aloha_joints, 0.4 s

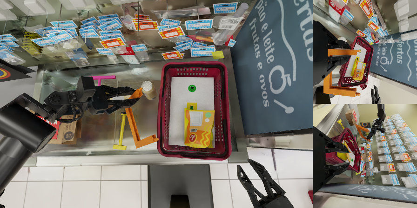R joints 77 -37 -10 -125 -24 -41 10, 216 -235 266, 88 46 -12, 46 -89 -5, 38. L joints -51 71 -48 -117 52 35 -41, 465 147 329, 25 -74 -63, -96 -29 -3, 24. Camera 296 -6 882, 24 12 -96, -1 -99 -13
[-0.892, 1.239, -0.835, -2.040, 0.908, 0.617, -0.721, 0.23, 1.348, -0.649, -0.173, -2.182, -0.411, -0.716, 0.168, 0.37]

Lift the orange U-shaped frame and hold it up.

[-0.582, 1.233, -0.690, -2.270, 0.960, 0.276, -0.276, 0.00, 1.221, -0.612, -0.095, -2.314, -0.222, -0.621, 0.104, 0.36]
